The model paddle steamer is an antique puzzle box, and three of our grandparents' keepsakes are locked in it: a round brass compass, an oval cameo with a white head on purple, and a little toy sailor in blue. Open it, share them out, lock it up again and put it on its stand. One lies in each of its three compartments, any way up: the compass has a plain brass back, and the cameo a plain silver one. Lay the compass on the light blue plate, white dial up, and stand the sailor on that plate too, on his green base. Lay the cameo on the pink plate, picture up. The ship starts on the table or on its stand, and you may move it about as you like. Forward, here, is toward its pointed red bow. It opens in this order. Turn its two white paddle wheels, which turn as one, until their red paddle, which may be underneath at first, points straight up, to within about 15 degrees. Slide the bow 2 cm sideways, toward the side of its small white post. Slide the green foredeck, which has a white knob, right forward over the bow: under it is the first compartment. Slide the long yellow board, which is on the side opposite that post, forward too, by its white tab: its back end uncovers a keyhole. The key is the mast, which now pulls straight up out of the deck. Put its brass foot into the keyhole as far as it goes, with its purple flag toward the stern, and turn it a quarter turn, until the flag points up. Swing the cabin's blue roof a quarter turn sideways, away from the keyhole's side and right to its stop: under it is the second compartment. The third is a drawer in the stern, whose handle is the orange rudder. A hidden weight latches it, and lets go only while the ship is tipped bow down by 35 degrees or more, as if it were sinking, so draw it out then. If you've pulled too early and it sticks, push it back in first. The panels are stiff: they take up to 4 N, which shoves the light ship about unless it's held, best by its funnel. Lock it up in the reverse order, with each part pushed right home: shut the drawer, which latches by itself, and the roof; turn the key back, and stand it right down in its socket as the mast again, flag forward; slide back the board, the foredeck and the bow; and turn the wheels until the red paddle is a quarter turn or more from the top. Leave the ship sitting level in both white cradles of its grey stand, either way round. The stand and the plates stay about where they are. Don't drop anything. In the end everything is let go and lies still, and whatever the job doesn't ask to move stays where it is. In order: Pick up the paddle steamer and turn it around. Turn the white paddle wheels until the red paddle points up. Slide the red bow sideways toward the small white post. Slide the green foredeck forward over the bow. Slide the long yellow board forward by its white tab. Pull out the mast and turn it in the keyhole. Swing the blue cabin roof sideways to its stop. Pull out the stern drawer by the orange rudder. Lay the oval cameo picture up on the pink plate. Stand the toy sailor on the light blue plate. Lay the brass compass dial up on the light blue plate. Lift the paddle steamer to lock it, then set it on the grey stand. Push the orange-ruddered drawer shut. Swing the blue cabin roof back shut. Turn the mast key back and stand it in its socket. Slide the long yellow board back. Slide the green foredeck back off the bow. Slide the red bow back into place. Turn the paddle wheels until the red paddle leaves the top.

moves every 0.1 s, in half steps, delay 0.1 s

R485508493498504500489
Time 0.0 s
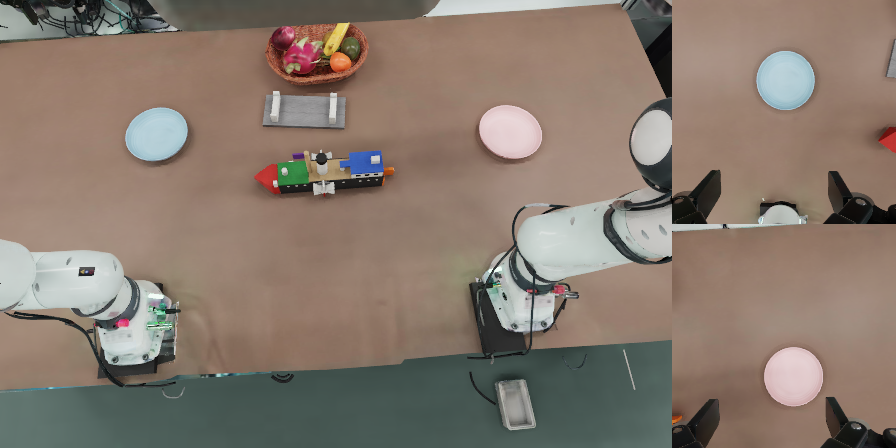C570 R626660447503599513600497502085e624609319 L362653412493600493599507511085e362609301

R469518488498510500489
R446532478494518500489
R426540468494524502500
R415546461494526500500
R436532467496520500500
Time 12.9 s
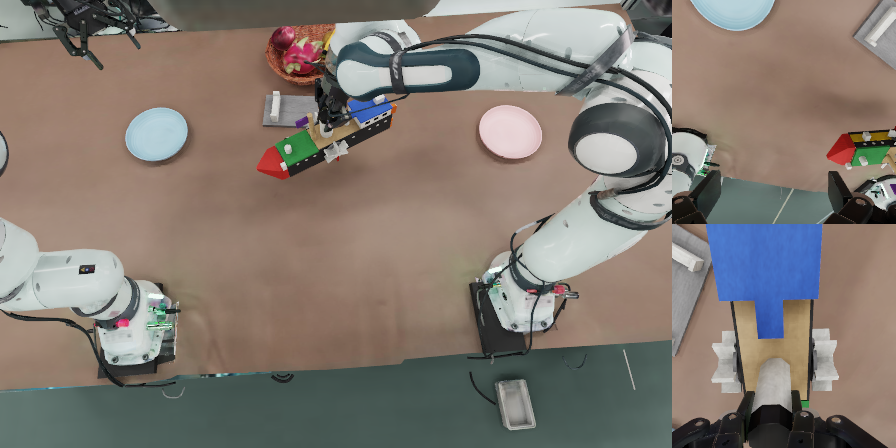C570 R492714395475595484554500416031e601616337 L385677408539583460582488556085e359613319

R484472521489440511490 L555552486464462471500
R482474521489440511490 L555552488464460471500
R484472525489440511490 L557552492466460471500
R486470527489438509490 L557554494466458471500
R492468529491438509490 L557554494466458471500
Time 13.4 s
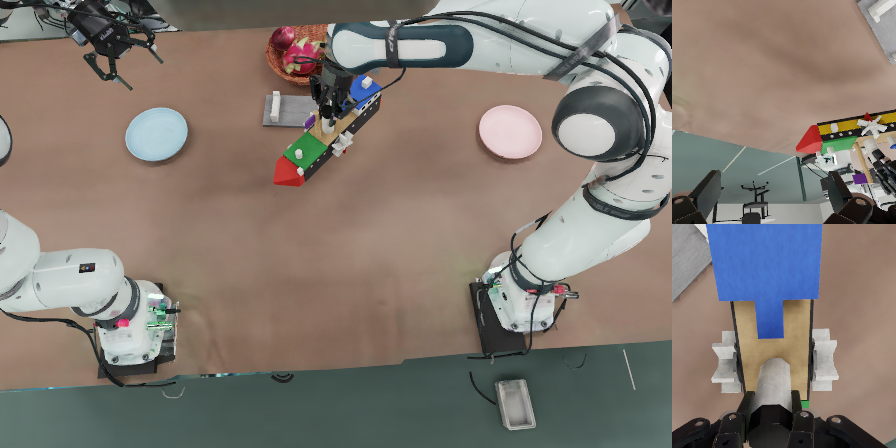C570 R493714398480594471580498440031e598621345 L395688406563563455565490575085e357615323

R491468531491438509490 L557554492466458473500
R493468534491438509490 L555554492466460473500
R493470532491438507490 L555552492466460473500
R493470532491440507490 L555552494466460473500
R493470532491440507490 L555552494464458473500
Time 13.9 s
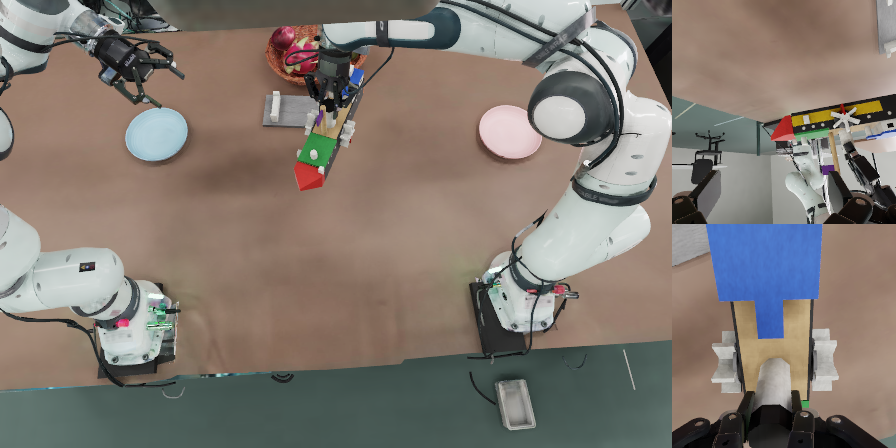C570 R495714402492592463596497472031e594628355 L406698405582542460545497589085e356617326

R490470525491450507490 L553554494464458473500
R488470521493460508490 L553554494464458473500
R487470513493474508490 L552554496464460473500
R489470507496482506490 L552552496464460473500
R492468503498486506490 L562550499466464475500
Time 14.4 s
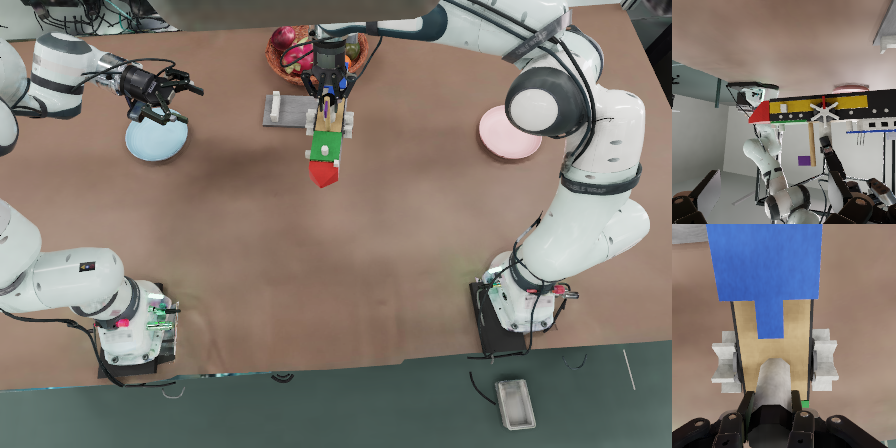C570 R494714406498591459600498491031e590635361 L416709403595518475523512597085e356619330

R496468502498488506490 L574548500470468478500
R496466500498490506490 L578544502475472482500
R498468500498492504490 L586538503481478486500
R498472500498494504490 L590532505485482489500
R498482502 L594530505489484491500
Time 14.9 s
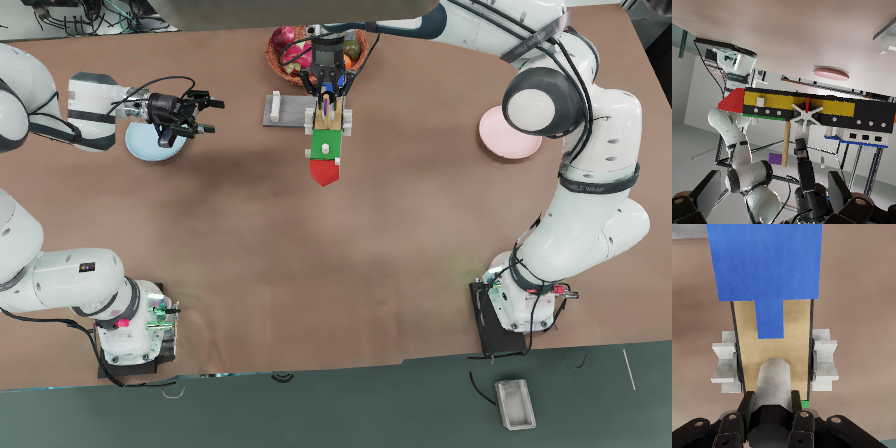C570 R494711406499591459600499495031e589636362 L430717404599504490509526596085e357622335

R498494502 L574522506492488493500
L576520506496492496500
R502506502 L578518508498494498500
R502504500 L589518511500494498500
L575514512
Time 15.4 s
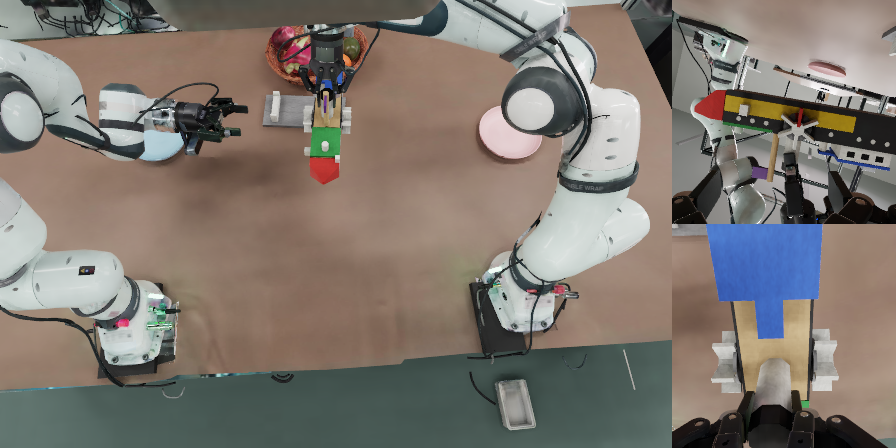C570 R494711406498591458600500496031e589636362 L445721404600500494506531595085e361624339

L577514514
R500496498 L571512518
L567512519
L561512517
L553510516
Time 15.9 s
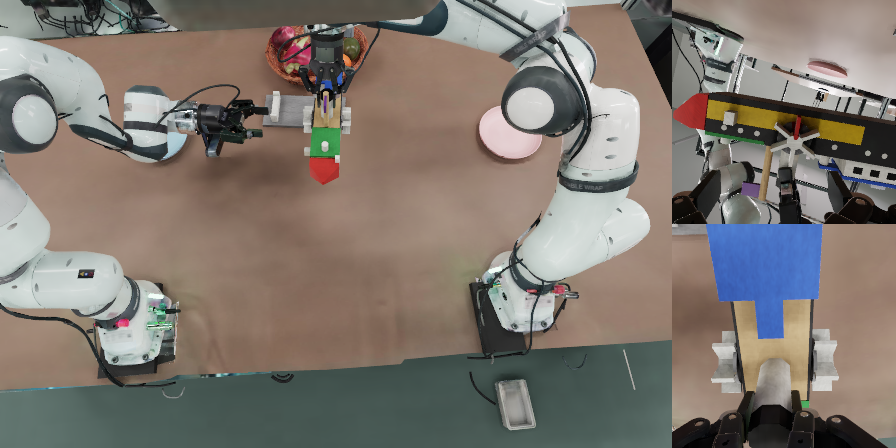C570 R494710406498591458600500496031e589637363 L457723404600500494506532595085e365626341

L541508515
L535508515
L529506514
L529506514504496498500
L529506514
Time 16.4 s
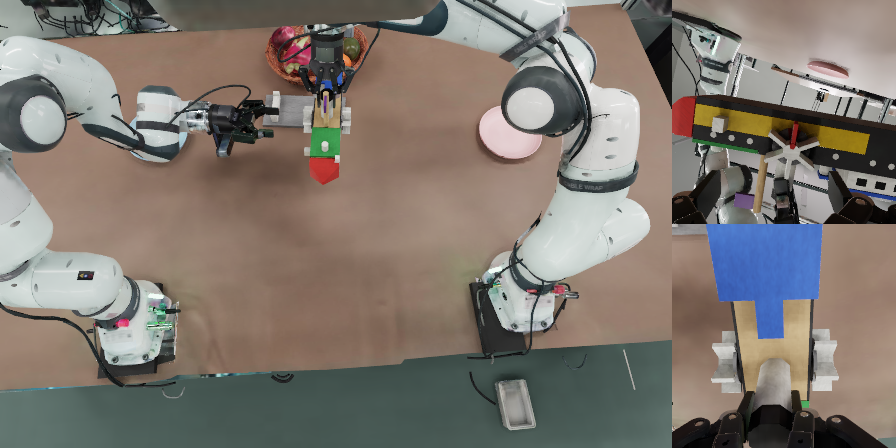C570 R494710406498591458600500496031e589637363 L463724405600500494506532595085e367627343

L529506512
L529506512
L523504512
L517502511
L513502511
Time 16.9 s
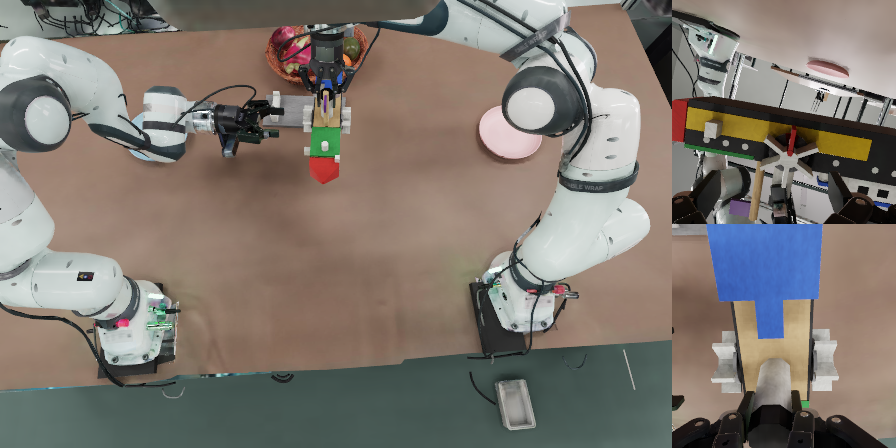C570 R493710406498591458600500496031e589636363 L466724405600500494506532595085e368628344

R502502498 L509502511
R502504498 L509502511
R502504498 L509502511
R502504498 L509502509
L508502505
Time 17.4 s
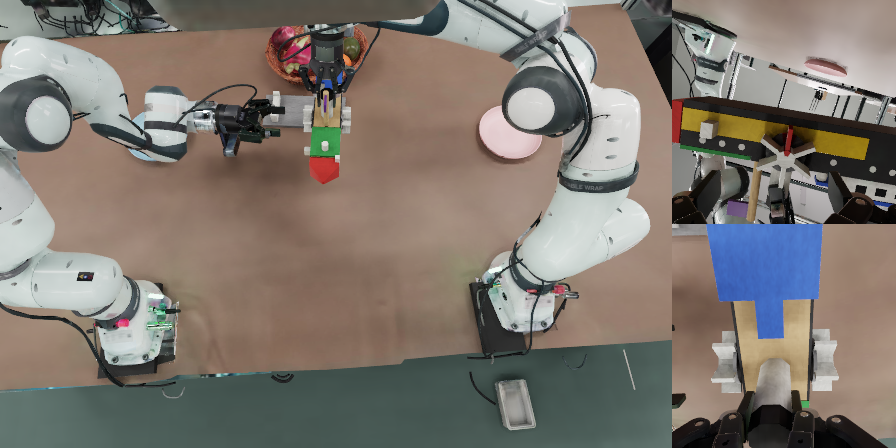C570 R494710406498591458600500496031e589636362 L467725407600500495505530595085e368628344

L504500502
hold
hold
hold
hold
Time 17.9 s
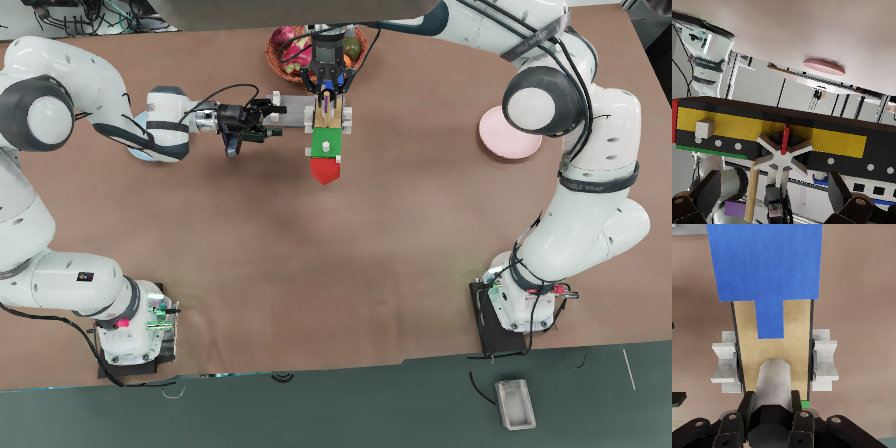C570 R494710406499591458600500496031e590636362 L467725407600500496504530595085e369629345

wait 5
L498500500486500501500
L498500500474500502500
L498500500438500503500
L498498500407500505500
L498498500387500505500
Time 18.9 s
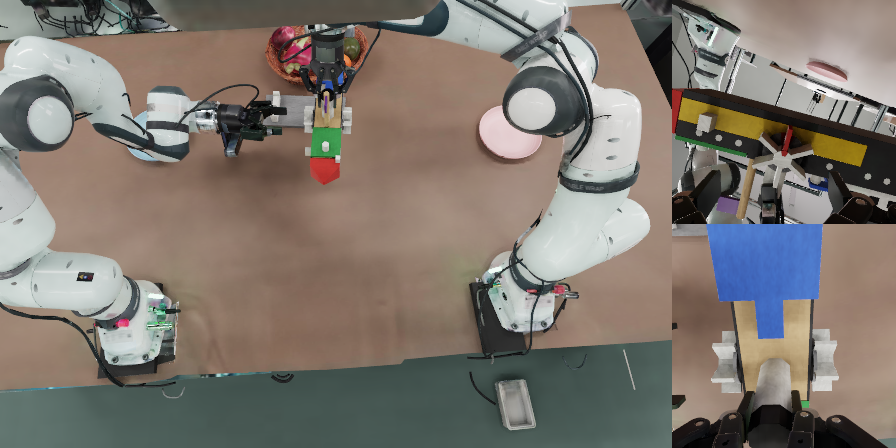C570 R494710406498591458600500496031e590636362 L467725407600500496504550586085e369629345

L498498498379502507500
L498498498399502504500
L498498498419502504500
L516498501450502502500
L534498503472500502500
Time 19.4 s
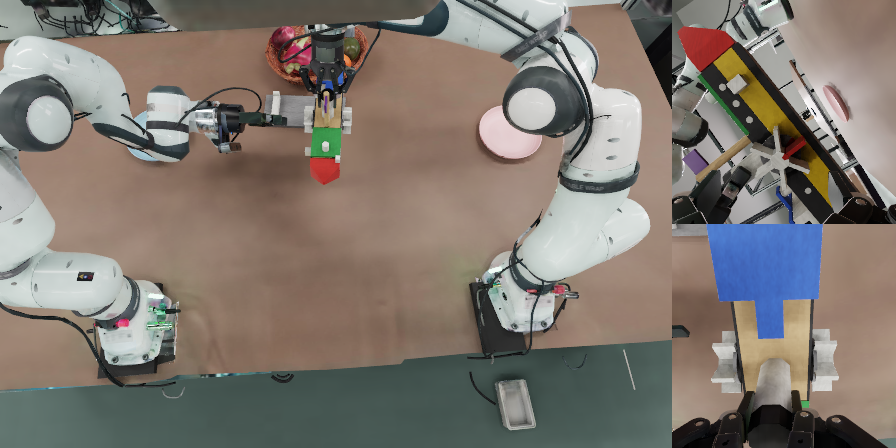C570 R494710406498591458600500496031e590636362 L468725407600500496502589545085e369629345

L550498506484500501500
L556498506490500501500
L552500506492500499500
L544502505492502499500
L536504505492502499500
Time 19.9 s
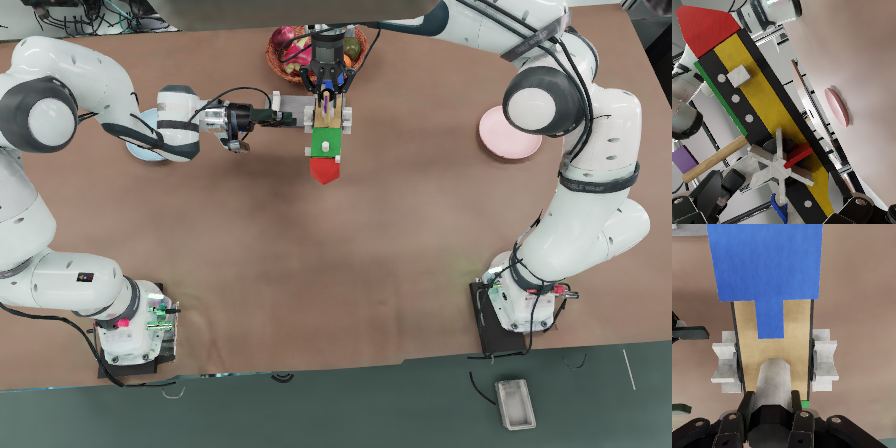C570 R494710406498591458600500496031e590636362 L476724407600500497501591542085e371630345

L530504506492500501500
L523504508492500501500
L524502506494500502500
L524500504494500500500
L524500502494500500500
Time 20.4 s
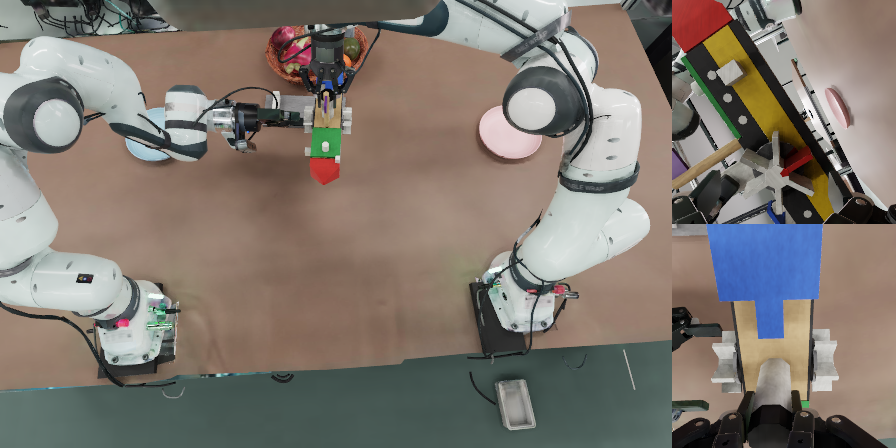C570 R494710406498591458600500496031e590636362 L479724408600500497501591542085e372631346

L520502502494502500500
L514502501494502500500
L510502505494502500500
L508502505494500502500
L508502503494500502500
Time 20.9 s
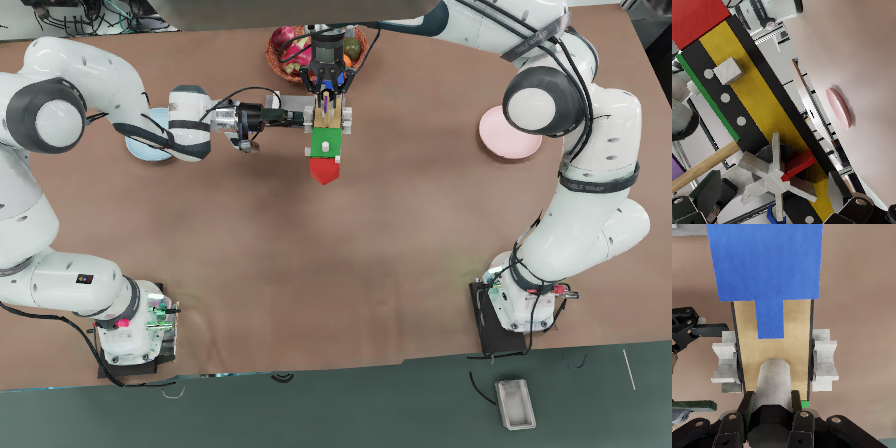C570 R494710406498591458600500496031e590636362 L481724408600500497501591542085e373631346

L506502502494502502500
L506500500494502500500
L504500500
hold
hold
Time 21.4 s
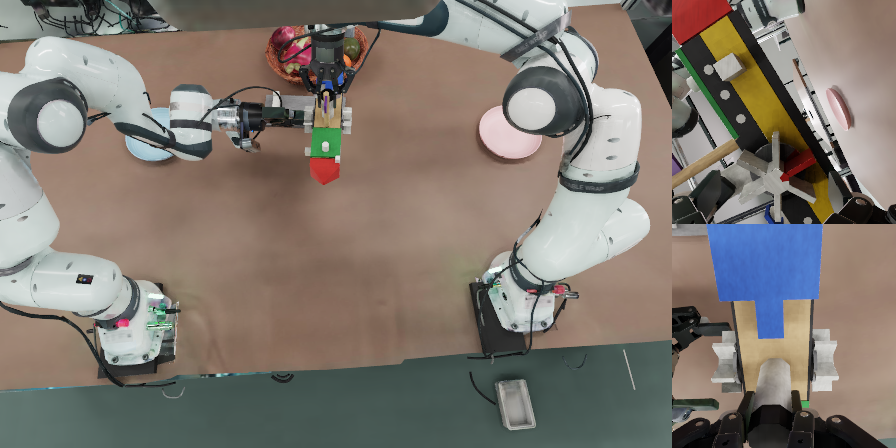C570 R494710406498591458600500496031e590636362 L482724408600500497501592539085e373631347

hold
hold
hold
hold
L498500498500500500471
L498500498500500500471
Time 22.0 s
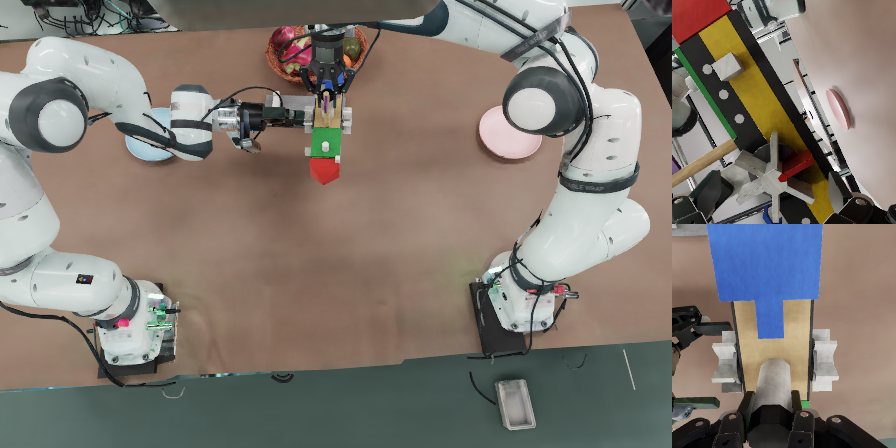C570 R494710406498591458600500496031e590636362 L482725408600500497501592539085e373632347

L498500498500500500472
L498500498500500500486
hold
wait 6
L498498498526500500500
L498498498550500498500
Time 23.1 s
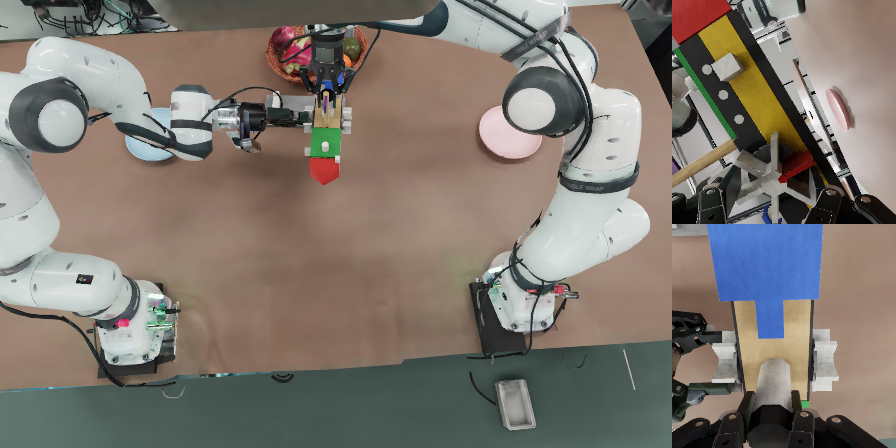C570 R494710406498591458600500496031e589636362 L482725408600500497501592540057e373632347

L498498498589500497500
L498498498613500497500
L500498498629500496500
L500498500635500497500
L500500500639500495500
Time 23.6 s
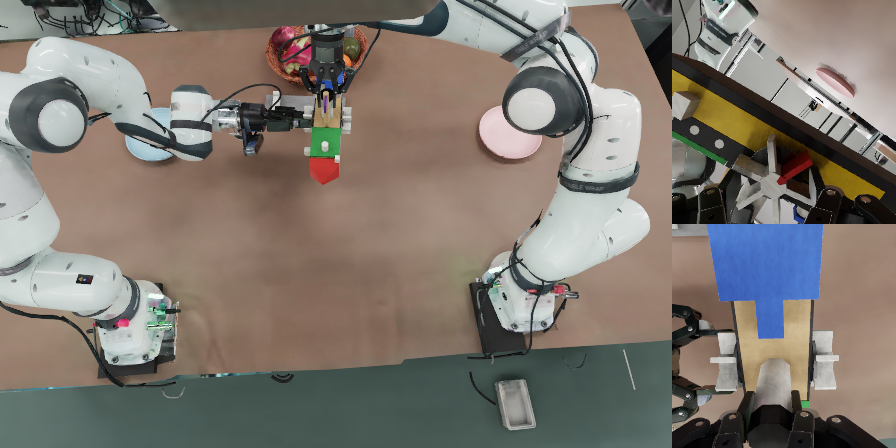C570 R494710406498591458600500496031e589636362 L482724408600500496503548587057e373632347

L500500500639500495500
L500500500639500495500
L500500500639498495500
L500500502639498495500
L500498504639498495500
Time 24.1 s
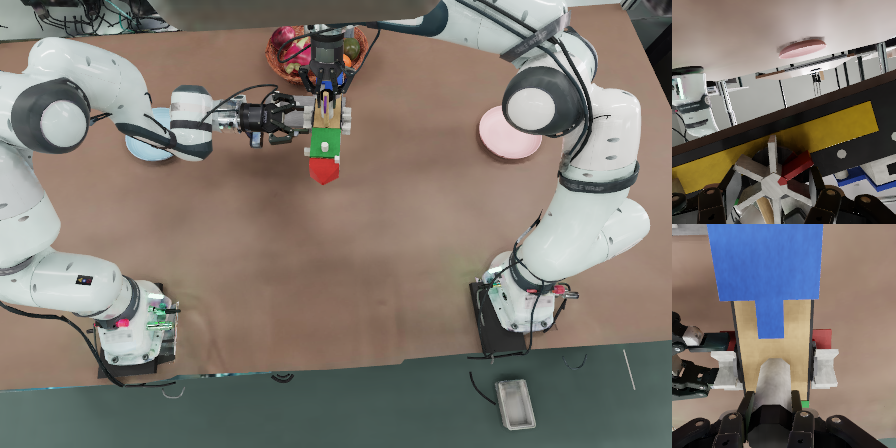C570 R494711406498591458600500496031e589636362 L482725407600500495504464593057e374632347

L500498504639496495500
L502496504639496495500
L502496504639496493500
L502496504639498493500
L500494504641498493500
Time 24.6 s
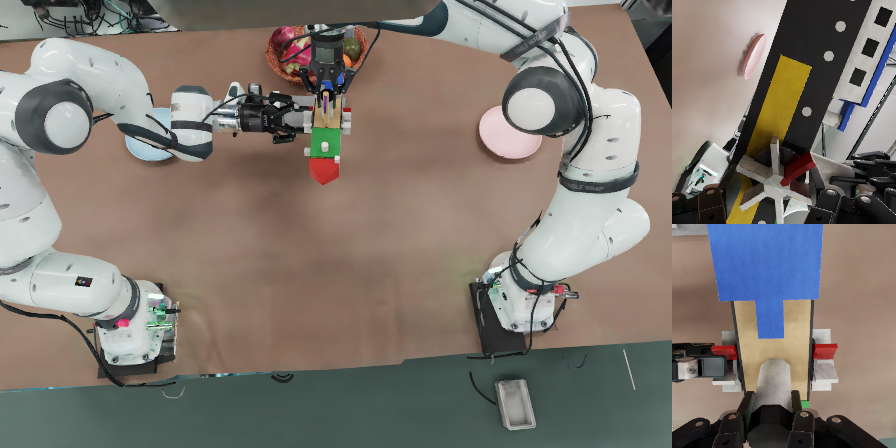C570 R494711406498591458600500496031e589636362 L482725407600500495502405532057e375632347

L500494504641498493500
L502496504625498494500
L502496504609496495500
L500496504573496496500
L500496502542496497500
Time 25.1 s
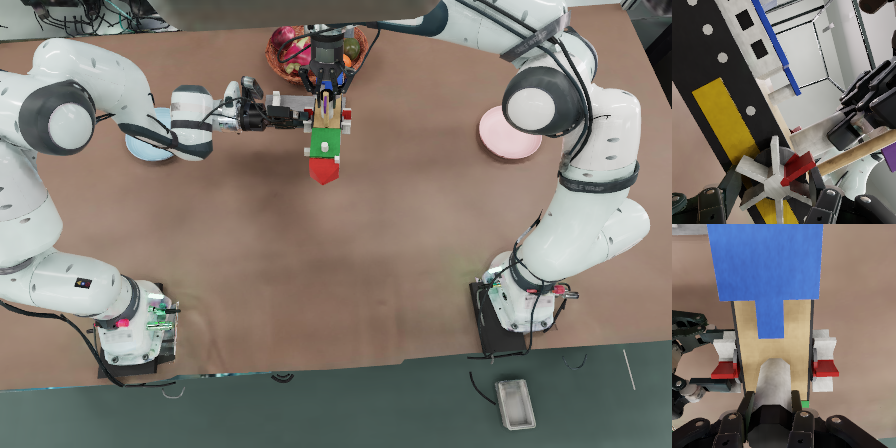C570 R494711406498591458600500496031e589636362 L482725408600500495498408460057e376632347

L500496502522496500500
L500496502514496499500
L486496503510496499524
L472496504508496499524
L442496503508498501524
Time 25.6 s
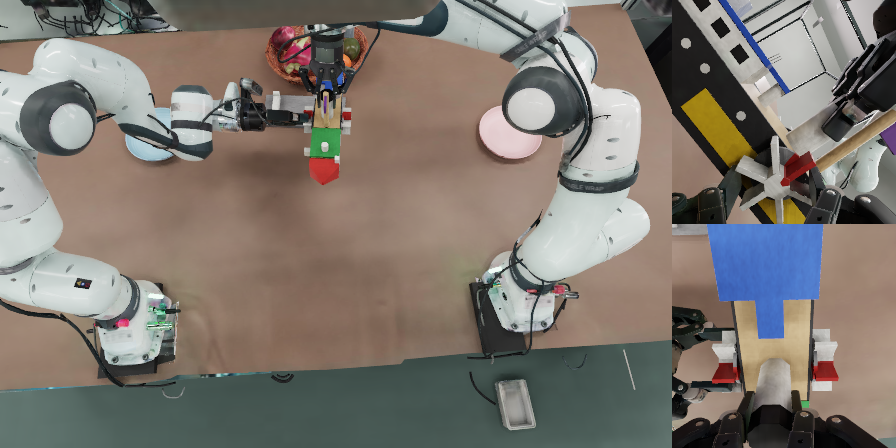C570 R494710406498591458600500495031e589636362 L481725408600500495498411454068e376632346

L416494499508498501512
L428492494506500500500
L438490473516504503500
L451488454526506506500
L465488433539510511460
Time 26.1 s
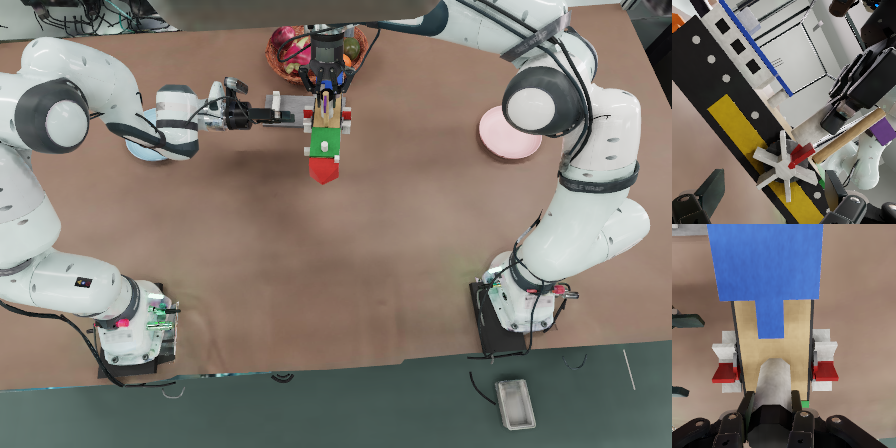C570 R494710406498591458600500495031e589636362 L471726409600501497499414449080e373629344

L470486419547512514460
L477486414553512516460
L481488412555512518460
L489492411555512520460
L495492411554512522460
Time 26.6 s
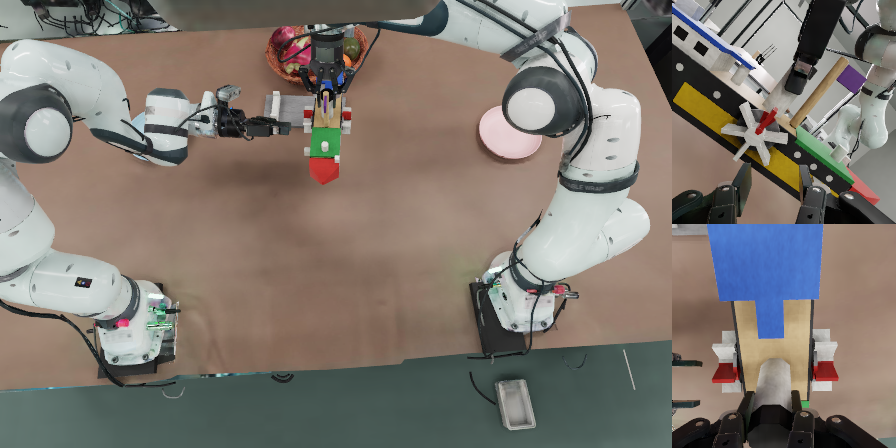C570 R494710406498591458600500496031e589636362 L468724397599509492500432426030e372623336

L503492410556512523471
L507492410557514521486
L513492411557512521500
L514492419553510518500
L511494439541506513500
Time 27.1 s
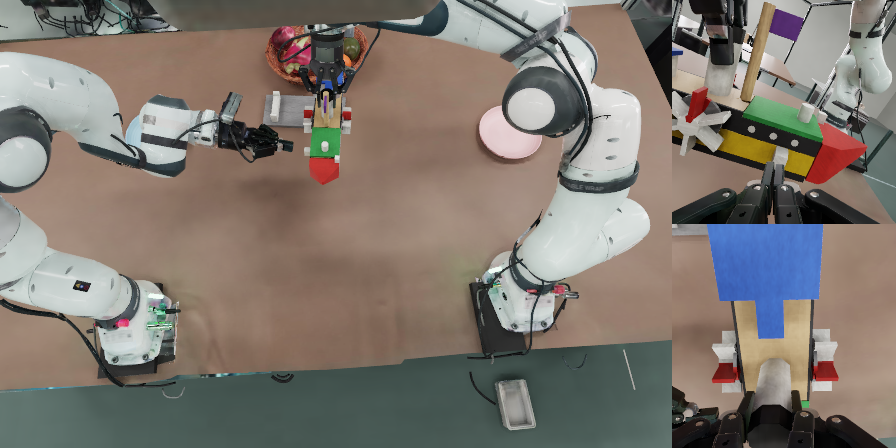C570 R494710406498591458600500495031e589636362 L472723382597523489499460408000e373616323

L512492453535504511500
L511494463529502508500
L510494469527502508500
L510494473524500506500
L508494477522500506500
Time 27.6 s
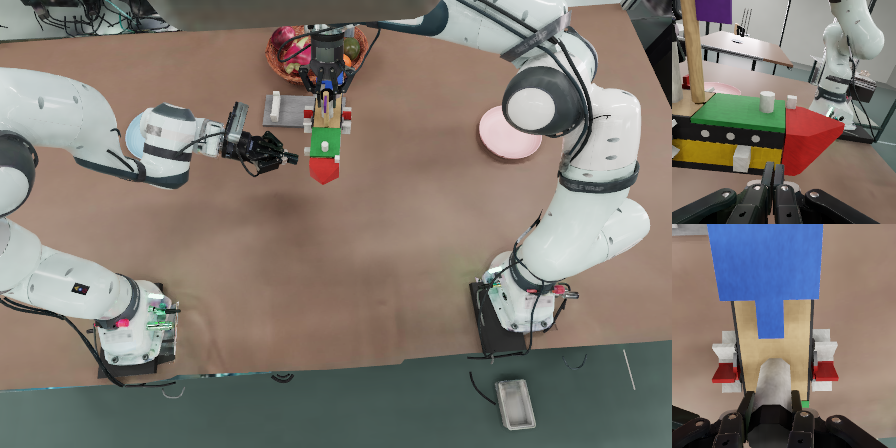C570 R494710406498591458600500495031e589636362 L475723374595530489496476403000e373613315

L505494482518498505500
L503494484516498505500
L505494486516498503500
L505494484516498503500
L505494486514498503500
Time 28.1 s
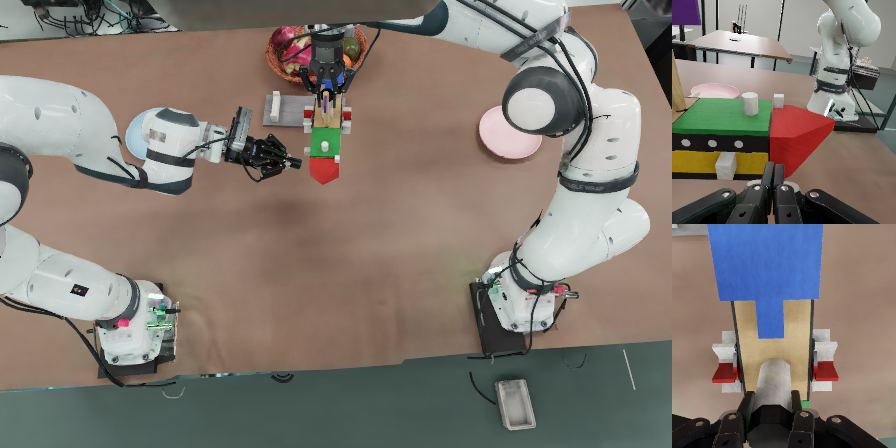C570 R494710406498591458600500495031e589636362 L477723371594532490496483402000e373612311

L501494490512498503500
L498494494508498503500
L496494498506498502500
L496494498506498500500
L496494498506498500500
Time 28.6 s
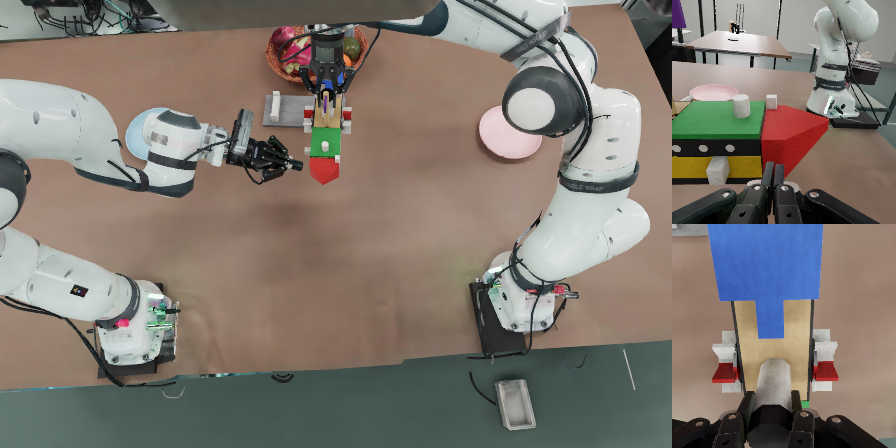C570 R494710406498591458600500496031e589636362 L477723370594533491495486401000e373611310

L496494498
L498496498
hold
hold
hold
